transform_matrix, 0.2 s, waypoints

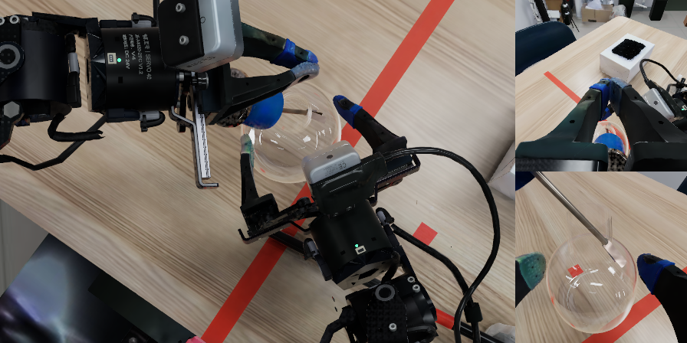R 296 46 86, 52 82 -25, 84 -54 -1, 83. L 302 44 248, 62 -74 -26, -76 -65 0, 0. Camera 139 -23 818, 14 9 -99, 56 -83 0
right matrix: 0.139 0.844 0.518 0.296 0.208 -0.536 0.818 0.046 0.968 -0.006 -0.250 0.086; gripper: 0.083
left matrix: 0.170 -0.762 0.625 0.302 -0.193 -0.648 -0.737 0.044 0.966 0.005 -0.257 0.248; gripper: 0.000

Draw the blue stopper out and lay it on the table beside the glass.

right matrix: 0.139 0.844 0.518 0.295 0.208 -0.536 0.818 0.043 0.968 -0.006 -0.250 0.082; gripper: 0.042
left matrix: 0.165 -0.762 0.626 0.299 -0.185 -0.647 -0.740 0.046 0.969 0.006 -0.247 0.246; gripper: 0.040
